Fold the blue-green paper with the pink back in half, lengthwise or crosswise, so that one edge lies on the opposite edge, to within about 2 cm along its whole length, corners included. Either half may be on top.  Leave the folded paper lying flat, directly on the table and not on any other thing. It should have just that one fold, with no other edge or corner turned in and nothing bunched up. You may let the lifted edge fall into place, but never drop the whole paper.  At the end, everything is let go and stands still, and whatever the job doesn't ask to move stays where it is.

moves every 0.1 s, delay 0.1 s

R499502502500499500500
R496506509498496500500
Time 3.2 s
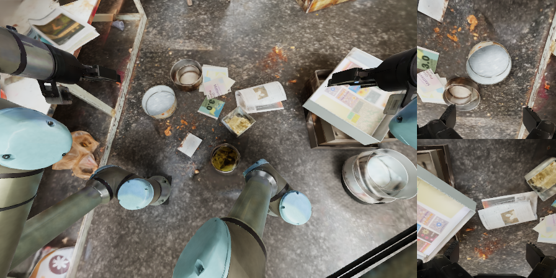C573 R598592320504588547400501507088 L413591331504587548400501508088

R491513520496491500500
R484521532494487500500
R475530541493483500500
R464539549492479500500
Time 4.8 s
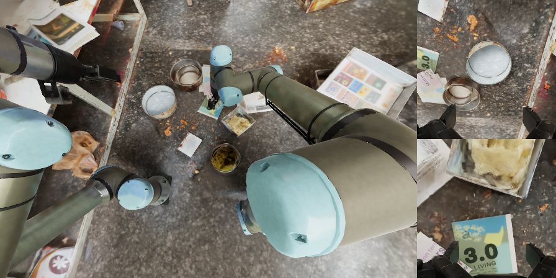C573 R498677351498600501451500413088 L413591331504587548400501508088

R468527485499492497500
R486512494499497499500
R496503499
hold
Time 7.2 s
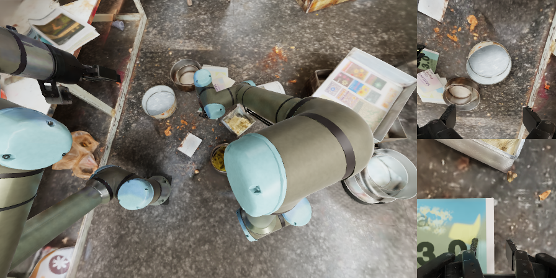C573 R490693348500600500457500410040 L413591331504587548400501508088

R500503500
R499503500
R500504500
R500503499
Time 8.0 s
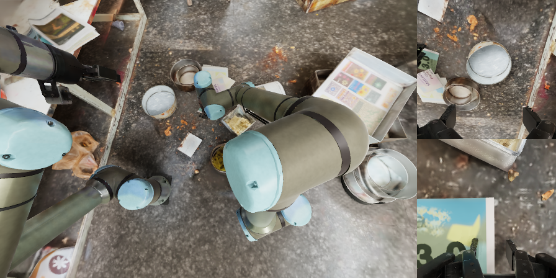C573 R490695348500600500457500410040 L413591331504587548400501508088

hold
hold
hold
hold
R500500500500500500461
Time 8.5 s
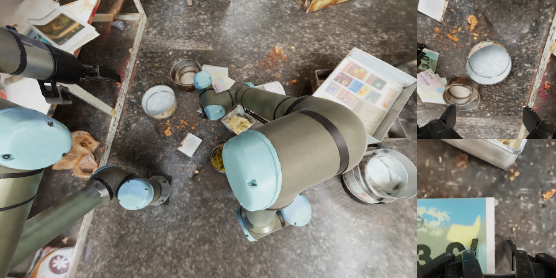C573 R490695348500600500457500410040 L413591331504587548400501508088

R500500500500500500461
R500500500500500500461
R500500500500500500476
R500500499500500500492
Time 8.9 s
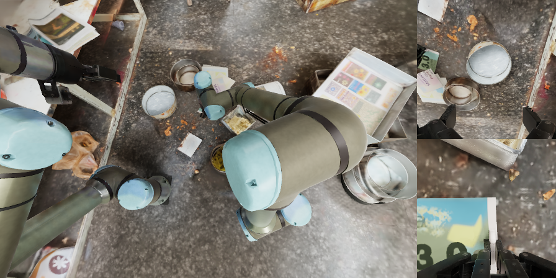C573 R490695348500600500457500410009 L413591331504587548400501508088

R500500499500500500492
R500500500500500500492
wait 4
R499494499495500502492
R498488498490500505492
R497484495487500506492
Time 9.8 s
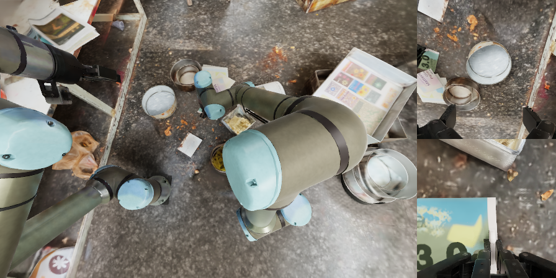C573 R489694347498600494457494410009 L413591331504587548400501508088

R497484493488500506492
R497490494492500504492
R497490494492500504492
R496490492491500504492
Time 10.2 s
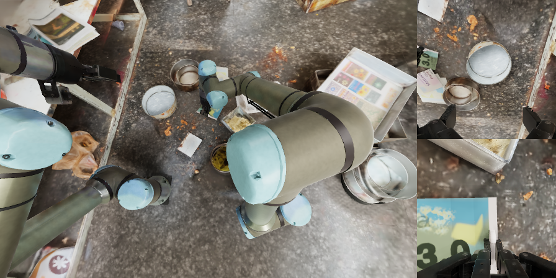C573 R488690345492598482458480411009 L413591331504587548400501508088

R497491493492500504492
R498496496496500502492
hold
hold
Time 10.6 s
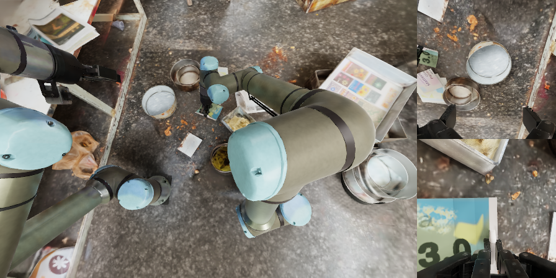C573 R487687343489596475459472413009 L413591331504587548400501508088

hold
hold
R498496496495500503492
R496492491491500505492
R497492492491500505492
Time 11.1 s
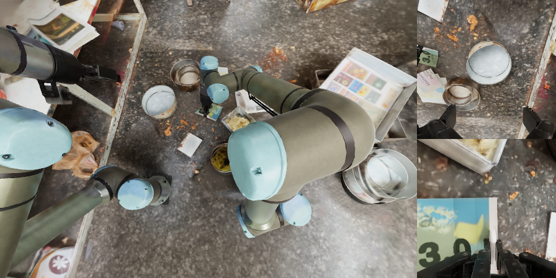C573 R487686341486594470460466415009 L413591331504587548400501508088

R497493494491500504492
R498492496489500505492
R499490498486500507492
R501491502486500507492
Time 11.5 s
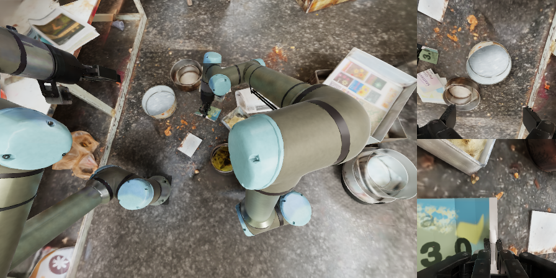C573 R486683339480588457462453420009 L413591331504587548400501508088

R504493508486500507492
R505494511486500506492
R507496513486500507492
R506497513486500507492
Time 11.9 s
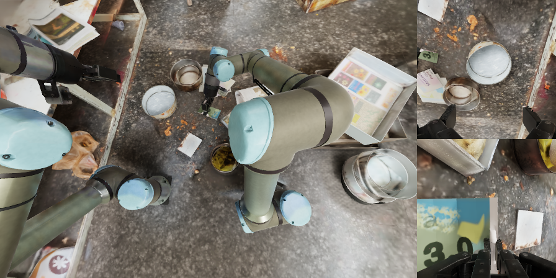C573 R487680342473577442467436430009 L413591331504587548400501508088

R507499514488500506492
R506500514490500504492
R507502514495500502492
R507503514
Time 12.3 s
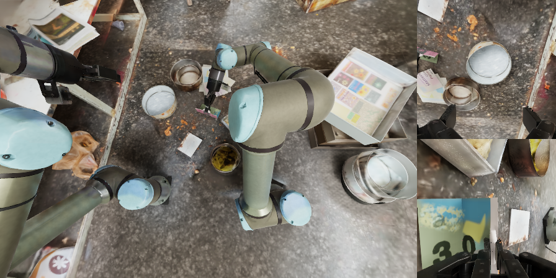C573 R489680348469567433471426439009 L413591331504587548400501508088

R507504514
R507505514
R506507513
R506508513
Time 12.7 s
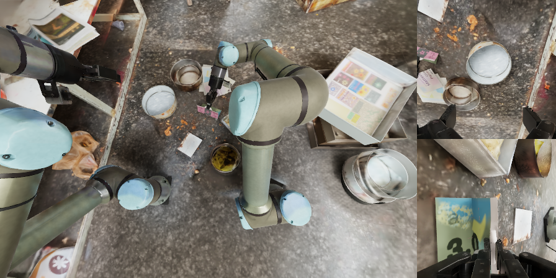C573 R492682352469567433471426439009 L413591331504587548400501508088

R506510512
R506510511
R504507507
R503507506
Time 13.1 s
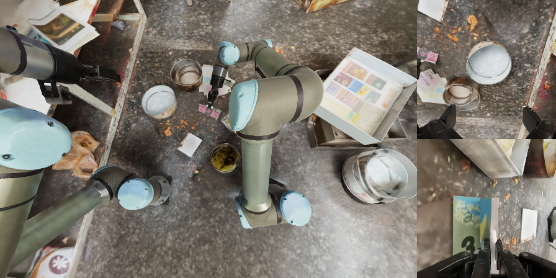C573 R494685356469567433471426439009 L413591331504587548400501508088

R503508505
R504509506
R503506505500500500514
R502503504500500500509
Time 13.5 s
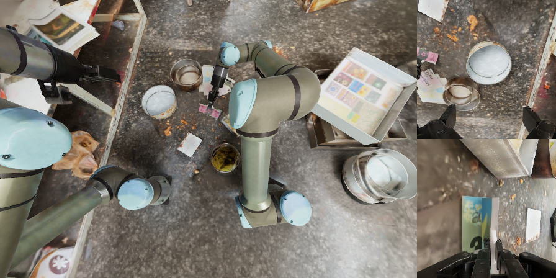C573 R494687358469567433471426439009 L413591331504587548400501508088

R502501503500500500527
R502501503500500500519
R503499505500500500524
R503498506500500501514
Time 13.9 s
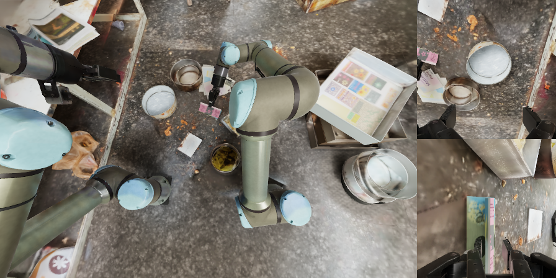C573 R495688359469567433471426439036 L413591331504587548400501508088

R504497507500500501508
R503498505
R503495506500500500504
R504492507500500500505
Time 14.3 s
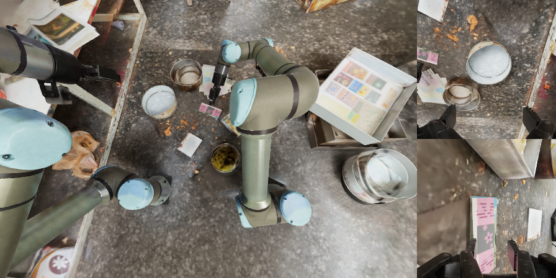C573 R496686361468567433472426439044 L413591331504587548400501508088

R504488507500500500509
R503486505500500500505
R501491502
R501495502
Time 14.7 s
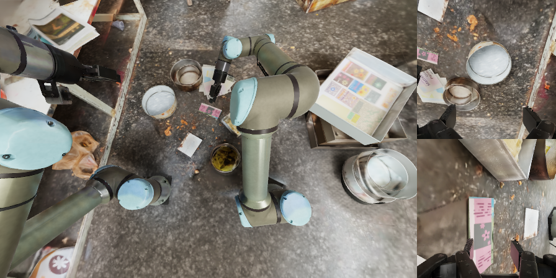C573 R497683363469567432472426440053 L413591331504587548400501508088

R501498501
R501498501
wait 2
R496485503507499496500
R485451509523498488500
R475416513538500481500
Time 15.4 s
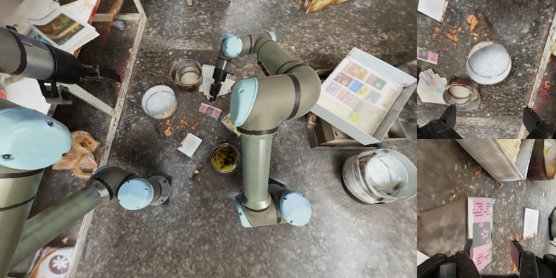C573 R496677365473575439469433432053 L413591331504587548400501508088

R475416511536502484500
R487453505519502492500
R496487501505500498500
hold
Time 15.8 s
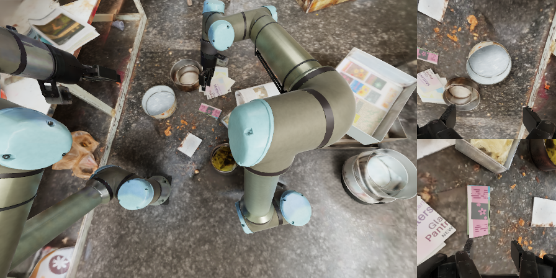C573 R489655367484593466460463416053 L413591331504587548400501508088

hold
hold
hold
hold
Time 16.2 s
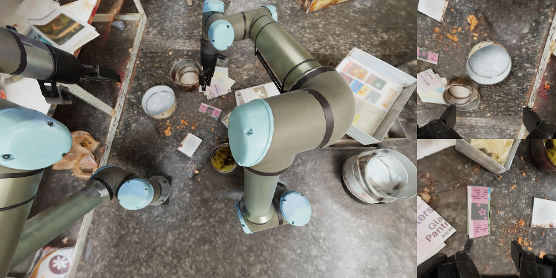C573 R489655367485593466460463416053 L413591331504587548400501508088

hold
hold
hold
hold
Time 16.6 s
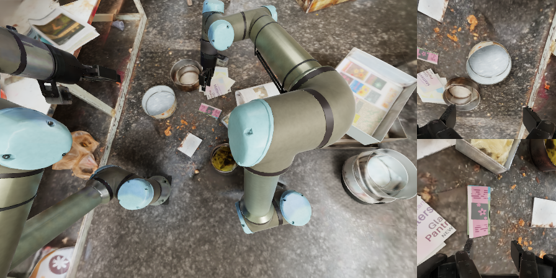C573 R489655367485593466460463416053 L413591331504587548400501508088

hold
hold
hold
hold
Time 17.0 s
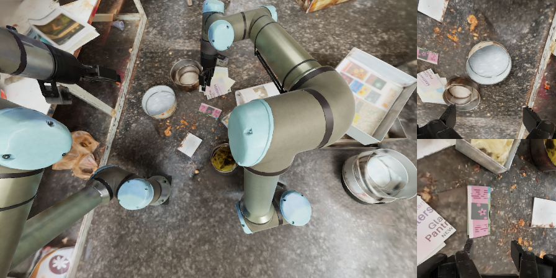C573 R489655367485593466460463416053 L413591331504587548400501508088

done
